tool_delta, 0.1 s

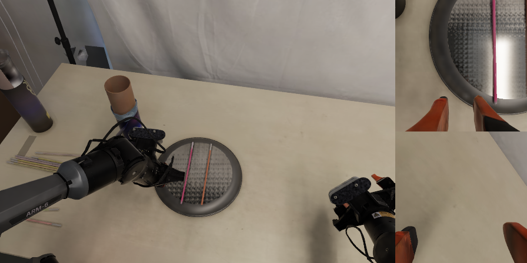R 381 601 275, 24 58 78, 69 -67 28, 80. L -100 602 311, 12 94 33, 98 -7 -16, 19. Camera 725, 0 80 60, 100 0 0

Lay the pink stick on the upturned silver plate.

done
